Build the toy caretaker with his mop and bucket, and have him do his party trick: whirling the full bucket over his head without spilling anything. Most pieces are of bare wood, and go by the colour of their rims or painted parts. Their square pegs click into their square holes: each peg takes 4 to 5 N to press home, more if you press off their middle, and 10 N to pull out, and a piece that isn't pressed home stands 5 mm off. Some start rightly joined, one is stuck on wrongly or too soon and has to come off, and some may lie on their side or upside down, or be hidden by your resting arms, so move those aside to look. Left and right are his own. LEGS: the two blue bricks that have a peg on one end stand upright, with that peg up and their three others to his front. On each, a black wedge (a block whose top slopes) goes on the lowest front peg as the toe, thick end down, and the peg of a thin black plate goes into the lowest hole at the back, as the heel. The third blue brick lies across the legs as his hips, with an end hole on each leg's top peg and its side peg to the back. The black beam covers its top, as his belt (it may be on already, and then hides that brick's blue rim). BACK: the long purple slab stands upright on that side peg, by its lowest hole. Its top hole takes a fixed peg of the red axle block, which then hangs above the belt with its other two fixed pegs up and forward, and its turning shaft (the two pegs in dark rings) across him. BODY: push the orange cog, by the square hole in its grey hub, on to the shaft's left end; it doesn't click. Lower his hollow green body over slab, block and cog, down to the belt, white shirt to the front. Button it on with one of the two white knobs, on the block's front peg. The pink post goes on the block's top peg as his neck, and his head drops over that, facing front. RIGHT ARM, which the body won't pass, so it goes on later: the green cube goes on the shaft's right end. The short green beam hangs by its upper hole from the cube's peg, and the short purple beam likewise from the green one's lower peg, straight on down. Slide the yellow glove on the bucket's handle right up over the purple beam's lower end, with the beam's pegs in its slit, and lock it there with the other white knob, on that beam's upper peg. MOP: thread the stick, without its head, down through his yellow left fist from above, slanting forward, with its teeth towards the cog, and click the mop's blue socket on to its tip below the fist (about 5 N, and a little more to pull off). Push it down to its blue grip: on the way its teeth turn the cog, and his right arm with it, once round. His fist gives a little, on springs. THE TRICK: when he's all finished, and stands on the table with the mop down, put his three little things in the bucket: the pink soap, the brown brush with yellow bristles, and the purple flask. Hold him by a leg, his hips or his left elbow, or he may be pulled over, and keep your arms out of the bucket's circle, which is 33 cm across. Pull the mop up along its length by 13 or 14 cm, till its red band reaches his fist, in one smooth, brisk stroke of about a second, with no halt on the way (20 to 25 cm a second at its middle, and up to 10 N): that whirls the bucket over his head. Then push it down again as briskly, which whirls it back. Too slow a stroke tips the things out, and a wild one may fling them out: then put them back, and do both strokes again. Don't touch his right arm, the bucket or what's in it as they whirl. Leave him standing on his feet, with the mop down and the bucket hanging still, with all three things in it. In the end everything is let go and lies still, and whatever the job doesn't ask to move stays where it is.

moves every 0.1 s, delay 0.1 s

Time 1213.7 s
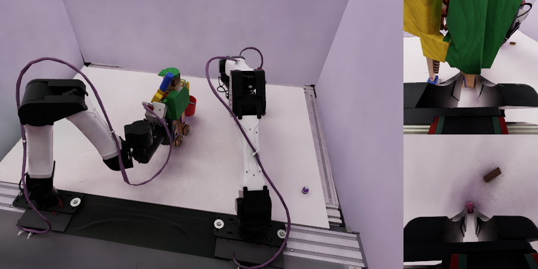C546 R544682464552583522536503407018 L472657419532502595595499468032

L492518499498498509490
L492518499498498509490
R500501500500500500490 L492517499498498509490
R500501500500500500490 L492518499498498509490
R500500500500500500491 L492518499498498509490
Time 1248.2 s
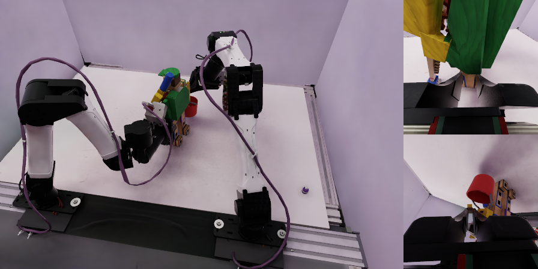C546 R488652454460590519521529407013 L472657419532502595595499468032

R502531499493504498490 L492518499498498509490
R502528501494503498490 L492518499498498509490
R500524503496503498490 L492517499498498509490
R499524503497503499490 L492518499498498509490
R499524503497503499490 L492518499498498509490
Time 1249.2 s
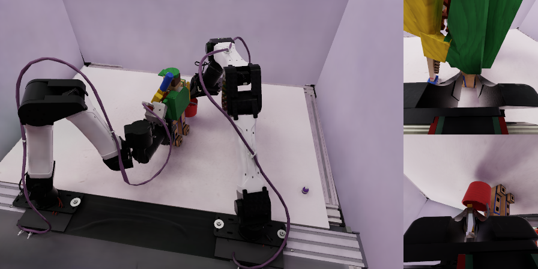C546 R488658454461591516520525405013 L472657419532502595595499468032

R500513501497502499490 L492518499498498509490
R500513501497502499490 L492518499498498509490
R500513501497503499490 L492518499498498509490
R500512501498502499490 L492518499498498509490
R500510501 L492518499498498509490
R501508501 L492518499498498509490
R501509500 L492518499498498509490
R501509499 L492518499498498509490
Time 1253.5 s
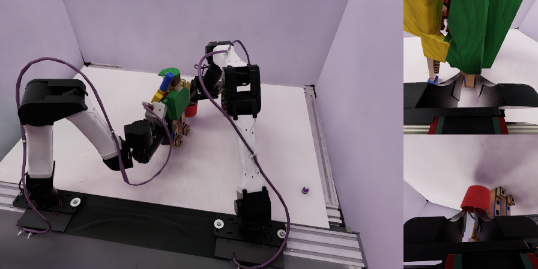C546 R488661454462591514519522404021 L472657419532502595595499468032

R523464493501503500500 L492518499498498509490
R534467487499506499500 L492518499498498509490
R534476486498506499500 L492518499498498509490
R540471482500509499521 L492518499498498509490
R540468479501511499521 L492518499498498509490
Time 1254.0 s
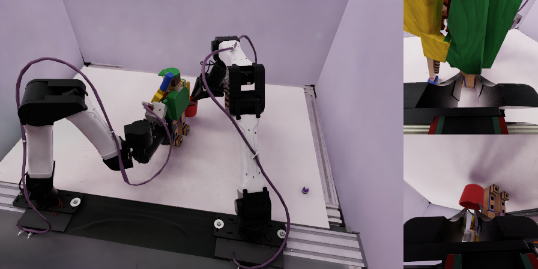C546 R496657451464593512513518402025 L472657419532502595595499468032

R542469475501513499516 L492518499498498509490
R545469478502516499500 L492517499498498509490
R547473480503518498500 L492518499498498509490
R544478480502518498500 L492518499498498509490
R542481479501518498500 L492518499498498509490
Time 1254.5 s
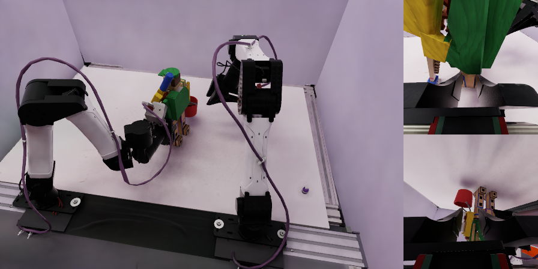C546 R511652440468594513497512401041 L472657419532502595595499468032

R542482478501519498500 L492518499498498509490
R540484478501518498500 L492518499498498509490
R541485476500519497500 L492518499498498509490
R540485475500520497500 L492518499498498509490
R537487476500519497500 L492518499498498509490
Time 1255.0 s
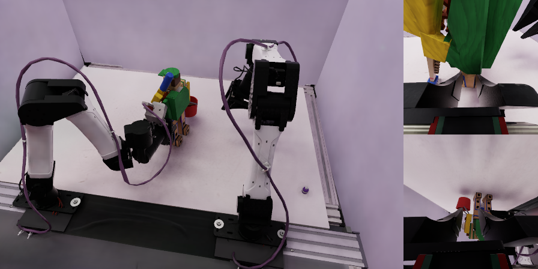C546 R525651431473595515476509403041 L472657419532502595595499468032

R538489473499519497500 L492518499498498509490
R539490472499519497500 L492518499498498509490
R537492473499518497500 L492518499498498509490
R537494470498519497500 L492518500498498509490
R537494469498519497500 L492518499498498509490
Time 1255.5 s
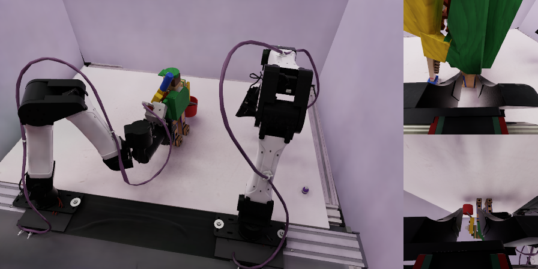C546 R537651420479597516455505411041 L472657419532502595595499468032

R534495470497518497500 L492518499498498509490
R535496468497519497500 L492518499498498509490
R534497466496519497500 L492518499498498509490
R531499465496518497500 L492518499498498509490
R531499463495519497500 L492518499498498509490
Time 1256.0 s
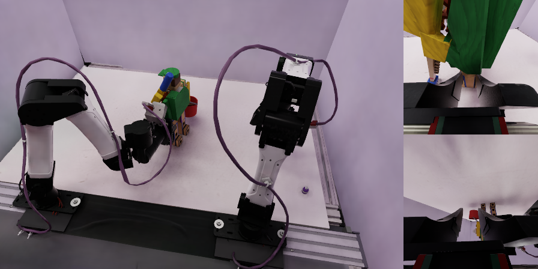C546 R550652410485598516437503423041 L472657419532502595595499468032

R531500461495519497500 L492518499498498509490
R528501462495518497500 L492518499498498509490
R529503460495518497500 L492517499498498509490
R527504459494518497500 L492518499498498509490
R526504461494517498500 L492518499498498509490
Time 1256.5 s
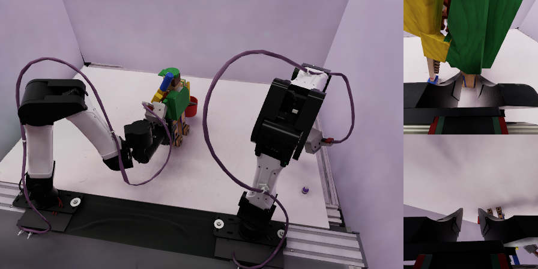C546 R561655397491599513421501438041 L472657419532502595595499468032

R526505459494518498500 L492518499498498509490
R525506458494518498500 L492518499498498509490
R522507458494517498500 L492518499498498509490
R522508458494517497500 L492518499498498509490
R521510458494516497500 L492518499498498509490
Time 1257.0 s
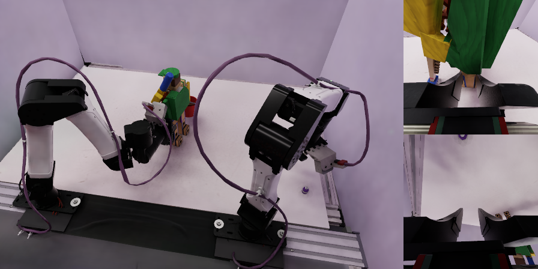C546 R570659384495600508410499457041 L472657419532502595595499468032

R521511458494516497500 L492518499498498509490
R520512461494514497500 L492518499498498509490
R517510467495512497500 L492518499498498509490
R513509473496509497500 L492517499498498509490
R511506477497507497500 L492518499498498509490
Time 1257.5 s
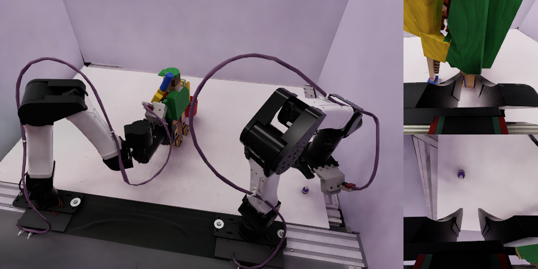C546 R577665371496600503403497475041 L472657419532502595595499468032

R507503483498504497500 L492518499498498509490
R506502486498502498500 L492518499498498509490
R504503488499501498500 L492518499498498509490
R504504487498501498500 L492518499498498509490
R503505487 L492518499498498509490
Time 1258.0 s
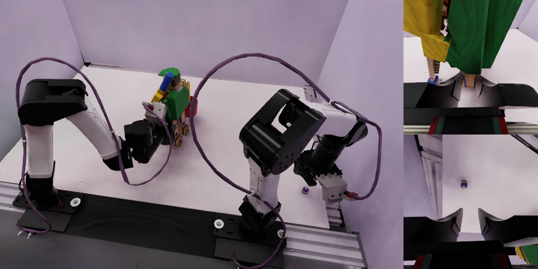C546 R579667368497600502402498480041 L472657419532502595595499468032

R503504487498501498500 L492518499498498509490
R503504488 L492518499498498509490
R503503488 L492518499498498509490
R502500491 L492517499498498509490
R502498493 L492518499498498509490
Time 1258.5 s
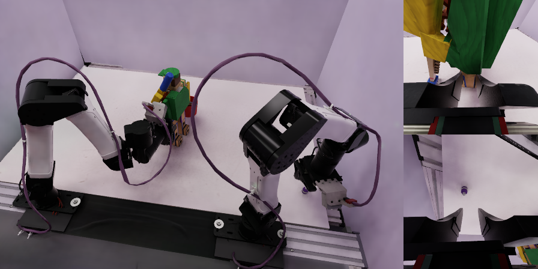C546 R579670365498600501402498483041 L472657419532502595595499468032

R501497493 L492518499498498509490
R500497493 L492517500498498509490
R500497493 L492518499498498509490
R500497493 L492518499498498509490
R500497493 L492518499498498509490
R500497493 L492518499498498509490
R500497493 L492518499498498509490
R499497494 L492518499498498509490
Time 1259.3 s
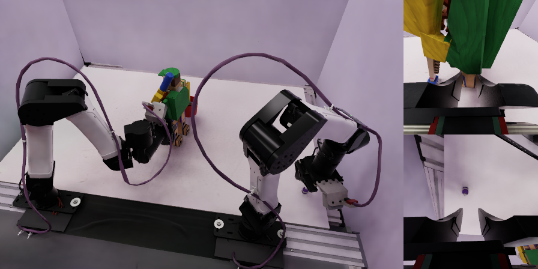C546 R580670365499600501402499482041 L472657419532502595595499468032

R498498495 L492518499498498509490
R497499497 L492518499498498509490
R497500497 L492518499498498509490
R497500497 L492518499498498509490
R497500498 L492518499498498509490
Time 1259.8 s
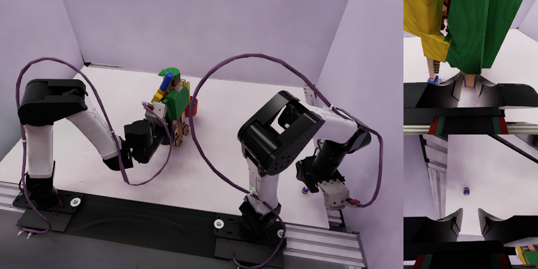C546 R580669364500600501402500481041 L472657419532502595595499468032

R497500498 L492518499498498509490
R496500498 L492518499498498509490
R496500498 L492518499498498509490
R496500498 L492518499498498509490
R496500498 L492518499498498509490
R496500498 L492518499498498509490
R497500498 L492518499498498509490
R498500499 L492518499498498509490
L492518499498498509490
L492518499498498509490
L492517499498498509490
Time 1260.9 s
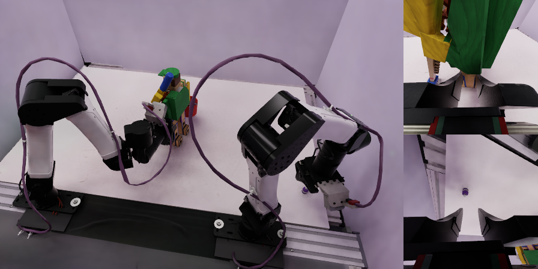C546 R580669364499600500402499481041 L472657419532502595595499468032

R504505499500506500500 L492517499498498509490
R509510497500510500500 L492518499498498509490
R512518497500514500500 L492518499498498509490
R515522498500515500500 L492518499498498509490
R514519500500512500500 L492518499498498509490
R512517502501509499500 L492518499498498509490
R511514503501506498500 L492518499498498509490
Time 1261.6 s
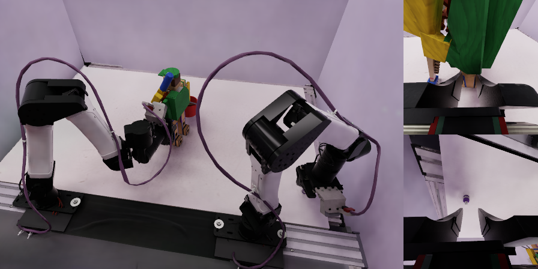C546 R582675362497600499400497493041 L472657419532502595595499468032

R508515502501505498500 L492518499498498509490
R507515502501504499500 L492518499498498509490
R507514502501504499490 L492518499498498509490
R507513502501503499491 L492518499498498509490
R507513503501503499493 L492518499498498509490
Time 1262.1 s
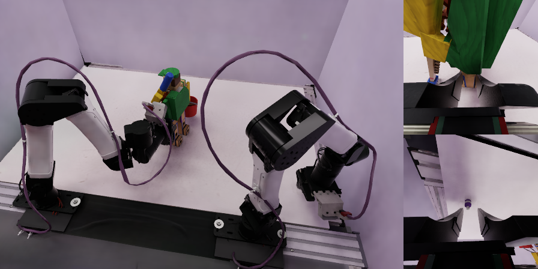C546 R582679362498600499400498494032 L472657419532502595595499468032

R506511503501503499500 L492518499498498509490
R506508503501503499476 L492518499498498509490
R506505502501503499476 L492518499498498509490
R505504502500503499483 L492518499498498509490
R504504502500503500493 L492518499498498509490
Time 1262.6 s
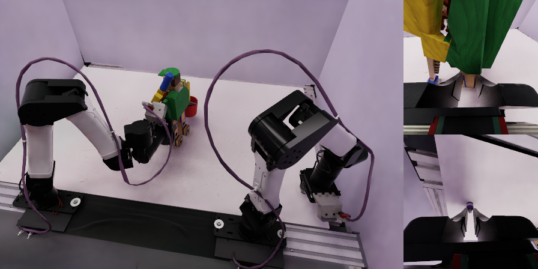C546 R583681362499600500400499495016 L472657419532502595595499468032

R503504502500503500492 L492518499498498509490
R503504502500503500492 L492518499498498509490
R503504502 L492518499498498509490
R503504502 L492518499498498509490
R503504502 L492517499498498509490
R503504502 L492518499498498509490
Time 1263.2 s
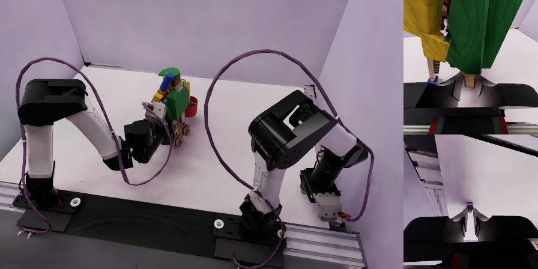C546 R583681362499600500400499496016 L472657419532502595595499468032

R503504501 L492518499498498509490
R502504501 L492518499498498509490
R501503501 L492518500498498509490
R501504501 L492518499498498509490
R499493505501498501490 L492518499498498509490
R496482508502495501490 L492518499498498509490
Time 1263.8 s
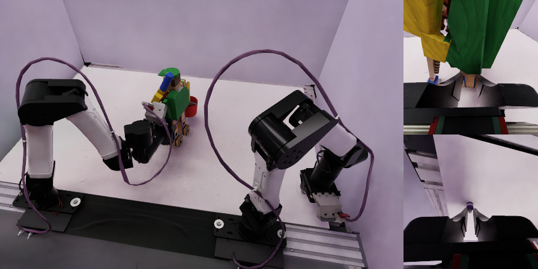C546 R583681362499600500400499497016 L472657419532502595595499468032

R489470518504488501490 L492518499498498509490
R483458528506482501490 L492518499498498509490
R475453540509476500490 L492518499498498509490
R468454544510474502490 L492518499498498509490
R463462542510474503490 L492518499498498509490
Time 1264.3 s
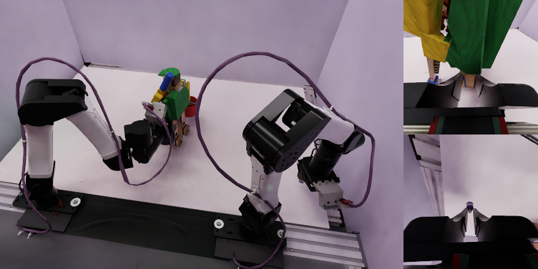C546 R578671371499600503402500479016 L472657419532502595595499468032

R464467540509475504490 L492518499498498509490
R470473533508480503490 L492518499498498509490
R472473534509480503490 L492518499498498509490
R471474536509480503490 L492518499498498509490
R473476534509481503490 L492518499498498509490
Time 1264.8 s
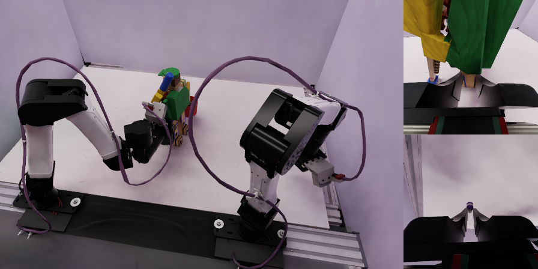C546 R567664382495600508411499455016 L472657419532502595595499468032

R471477536509480503490 L492518499498498509490
R470479536509480504490 L492518499498498509490
R473481534508481503490 L492518499498498509490
R471480537509480503490 L492518499498498509490
R470480538509480503490 L492518499498498509490
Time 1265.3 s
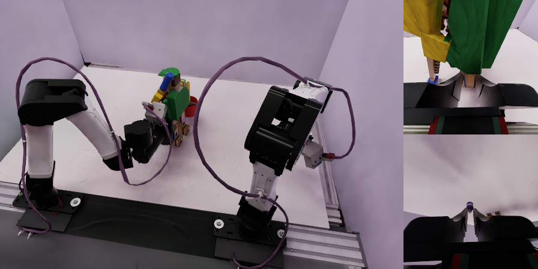C546 R558659394491599513423501437016 L472657419532502595595499468032

R471481535509481503490 L492518499498498509490
R469481537509480504490 L492518499498498509490
R469481538509480504490 L492518499498498509490
R471482537509481503490 L492518499498498509490
R468482538510480503490 L492517499498498509490
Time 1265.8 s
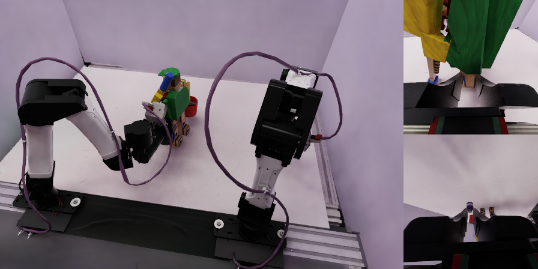C546 R548656405486598515438503421016 L472657419532502595595499468032

R466482538510479503490 L492518499498498509490
R468482536510481504490 L492518499498498509490
R466483538510480504490 L492518499498498509490
R465484538510479504490 L492517500498498509490
R467483537510480504490 L492518499498498509490
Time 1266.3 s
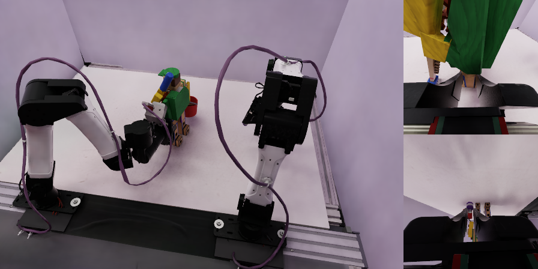C546 R537654416480597516456506411016 L472657419532502595595499468032

R464484539510479504490 L492518499498498509490
R463484538511479504490 L492518499498498509490
R465484536510480504490 L492518499498498509490
R462485536510480504490 L492518499498498509490
R461486536510479505490 L492518499498498509490
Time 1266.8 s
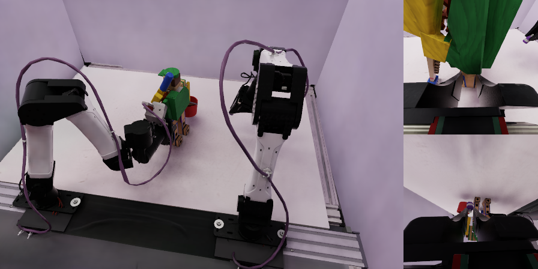C546 R526652429475595518475512404016 L472657419532502595595499468032

R462487534509480505490 L492518499498498509490
R459488533509480505490 L492518499498498509490
R458489531508480505490 L492518499498498509490
R458489530508480505490 L492518499498498509490
R458490529508481505490 L492518499498498509490
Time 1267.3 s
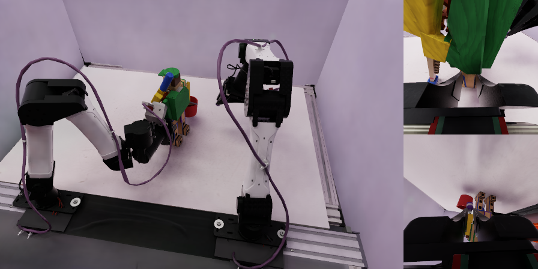C546 R514652442470593519495518402016 L472657419532502595595499468032

R460492524507483505490 L492518499498498509490
R464492520506485504490 L492517499498498509490
R468492517505486504490 L492517499498498509490
R475491512505489504490 L492518499498498509490
R478491508504491504490 L492518499498498509490
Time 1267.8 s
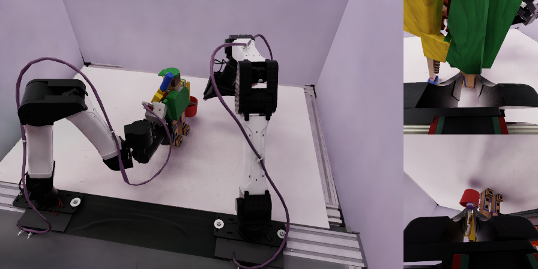C546 R504654450466592518509522403016 L472657419532502595595499468032

R480492505503492504490 L492517499498498509490
R480491507504492504490 L492517499498498509490
R479491508505492504490 L492518499498498509490
R480492506504493505490 L492518499498498509490
R481491507504493505490 L492518499498498509490
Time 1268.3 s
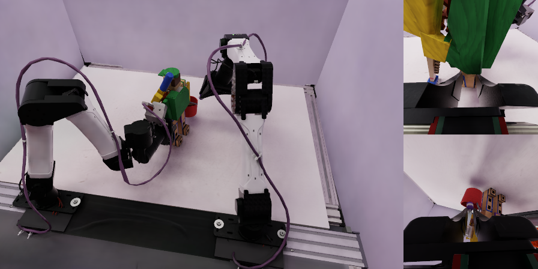C546 R501655451466592517512522403016 L472657419532502595595499468032

R481491508504493505490 L492518499498498509490
R482491506504494504490 L492518499498498509490
R484491503504494504490 L492517499498498509490
R486490501503495504490 L492518499498498509490
R488489502504495504490 L492518499498498509490
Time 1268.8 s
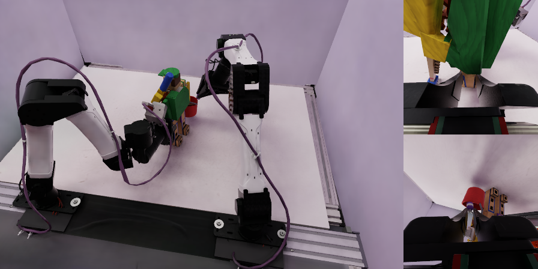C546 R499655453465592517514523404016 L472657419532502595595499468032

R489489502504495504490 L492518499498498509490
R489489502504495504490 L492518499498498509490
R489489502504495504490 L492518499498498509490
R489489502504496504490 L492518499498498509490
R489489502504496504490 L492517499498498509490
R489489502504496504490 L492518499498498509490
R489489502504496504490 L492518499498498509490
R489489502504496504490 L492518499498498509490
R490490503504496504490 L492518499498498509490
R492490503504496503490 L492518499498498509490
R496491504503498502490 L492518499498498509490
R498493504503499501490 L492517499498498509490
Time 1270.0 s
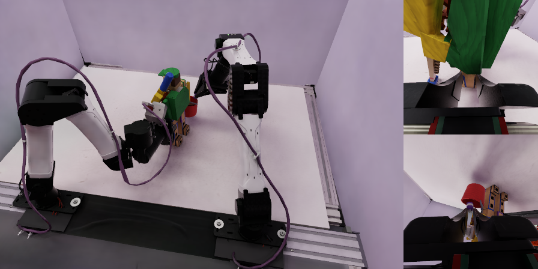C546 R496654453462591517517525405016 L472657419532502595595499468032

R499496503 L492518499498498509490
R499499502 L492518499498498509490
R499499502 L492517500498498509490
R499498502 L492518500498498509490
R499499502 L492518499498498509490
R499498502 L492518499498498509490
R500498502 L492518499498498509490
R499499502 L492518499498498509490
R499499502 L492518499498498509490
R499499502 L492518499498498509490
R496502502 L492518499498498509490
R492506501 L492517499498498509490
R487512502 L492518499498498509490
R486517501 L492518499498498509490
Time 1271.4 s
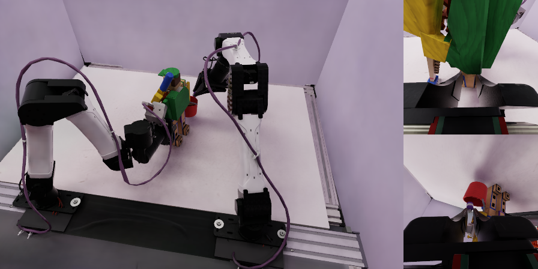C546 R494654453461590518518526405016 L472657419532502595595499468032

R489514501 L492518499498498509490
R492512503 L492518499498498509490
R495510505 L492518499498498509490
R496512504 L492518499498498509490
R496513503 L492518499498498509490
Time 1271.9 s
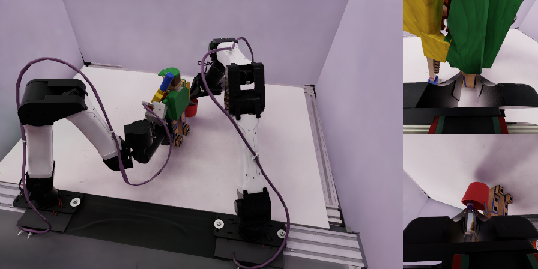C546 R490657454461590518520528406016 L472657419532502595595499468032

R497514502 L492518499498498509490
R497515502 L492518499498498509490
R497516502498502499490 L492518499498498509490
R498515501498502499490 L492518499498498509490
R500514501498502498490 L492517499498498509490
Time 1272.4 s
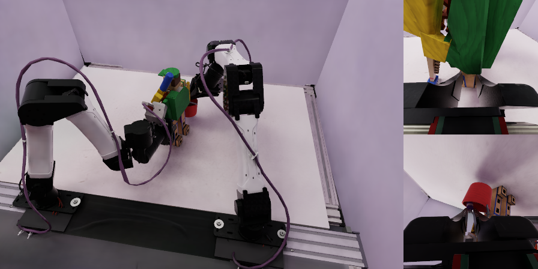C546 R488659454460590519520529406016 L472657419532502595595499468032

R502513500498503498490 L492518499498498509490
R503512500498503498490 L492518499498498509490
R503512500497503498490 L492517499498498509490
R503510501498503498490 L492517499498498509490
R503509501498503498490 L492518499498498509490
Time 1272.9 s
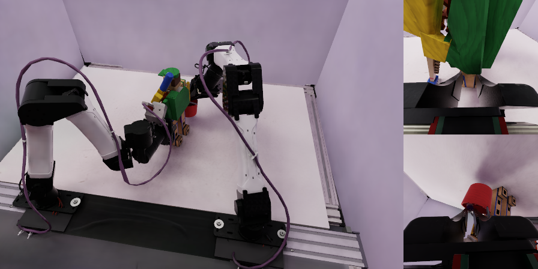C546 R488660454460590519520529406016 L472657419532502595595499468032

R503509501498503498490 L492518499498498509490
R503509501498503498490 L492518499498498509490
R503509501498503498490 L492518499498498509490
R503509501498503498490 L492518499498498509490
R503509501498503499490 L492518499498498509490
R502508500 L492518499498498509490
R501506499 L492518499498498509490
R501504500 L492518499498498509490
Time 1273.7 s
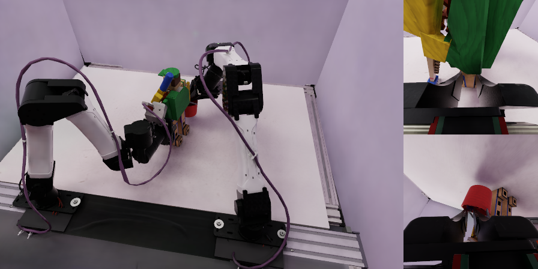C546 R488661454461590519518527405016 L472657419532502595595499468032

R501503500 L492518499498498509490
R501503499 L492518499498498509490
R501503499 L492518499498498509490
R501503499 L492517499498498509490
R501503499 L492518499498498509490
R501502499 L492518499498498509490
R501503499 L492517499498498509490
R501502499 L492518499498498509490
R501502499 L492518499498498509490
R501502499 L492517500498498509490
L492518499498498509490
L492518499498498509490
L492518499498498509490
R501501499500500499514 L492518499498498509490
R501500500500500500508 L492518499498498509490
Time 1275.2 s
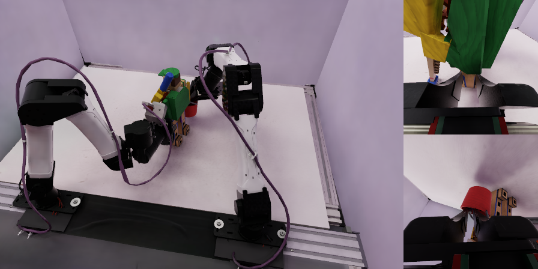C546 R488662454461590518518527405016 L472657419532502595595499468032

R501499500500500500507 L492518499498498509490
L492518499498498509490
L492518499498498509490
L492518499498498509490
L492518499498498509490
L492518499498498509490
L492518499498498509490
R503491499 L492518499498498509490
R507484497 L492517499498498509490
R512475496 L492518499498498509490
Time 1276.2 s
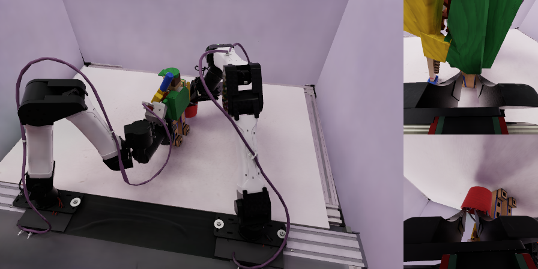C546 R488662454461591517518526405024 L472657419532502595595499468032

R515466496 L492518499498498509490
R523458493504498498500 L492518499498498509490
R532455489507497497500 L492518499498498509490
R534455484508496496500 L492518499498498509490
R532447480511494495522 L492518499498498509490
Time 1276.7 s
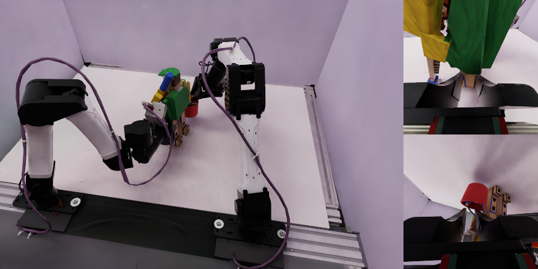C546 R495655452462591517518525405024 L472657419532502595595499468032

R528444475513492493522 L492518499498498509490
R526447471513491492517 L492518499498498509490
R523451468514490491500 L492518499498498509490
R522453467514490490500 L492518499498498509490
R520457470514491490500 L492517499498498509490
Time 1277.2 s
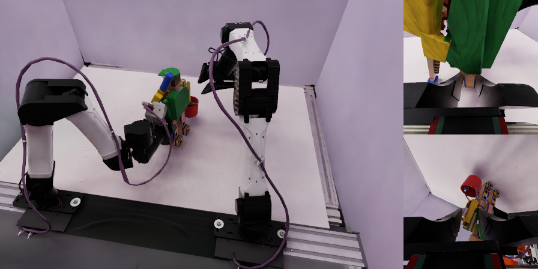C546 R502639444467591527528537411046 L472657419532502595595499468032

R517456469516490490500 L492518499498498509490
R514458468516490489500 L492518499498498509490
R512463470515491490500 L492518499498498509490
R509460471517490489500 L492518499498498509490
R505461470518489488500 L492517499498498509490
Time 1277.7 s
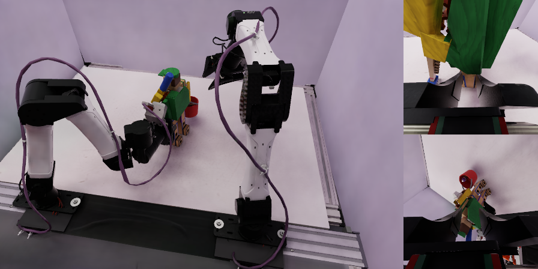C546 R507625433473588538540546421046 L472657419532502595595499468032

R503467474517490489500 L492518499498498509490
R496466472518489488500 L492518499498498509490
R493466472520488487500 L492518499498498509490
R494471478518490488500 L492518499498498509490
R491470477520489488500 L492518499498498509490
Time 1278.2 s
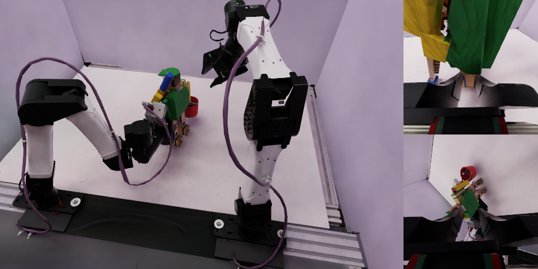C546 R504615421478584549555553435046 L472657419532502595595499468032

R490469477521490487500 L492518499498498509490
R491476482518491489500 L492518499498498509490
R485474481520491488500 L491520499497498510490
R483475482522491488500 L490523499497498511490
R485480487519493489500 L490524499497498511490
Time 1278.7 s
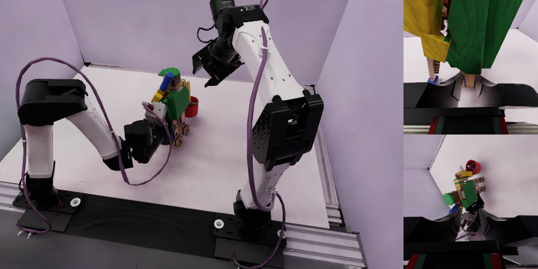C546 R498608411480577560569555453046 L472657419532502595595499468032

R479480487521493489500 L489526498496498512490
R478480491522494489500 L488529497496498513490
R480485494520496490500 L488530497496498513490
R477487497519496491500 L488532497495498513490
R482489504518499493500 L487533497495498514490
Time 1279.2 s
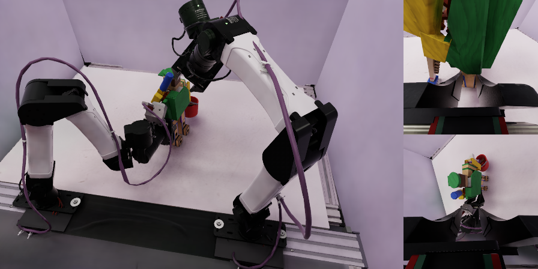C546 R486605402479569570581552473046 L472657419532502595595499468032

R483491506517499494500 L486535497495498515490
R484490505515499496500 L486536497495498515490
R489490509513500498500 L486536497495498515490
R492490512511501499500 L486536497495498515490
R494492512510501499500 L486536497495498515490
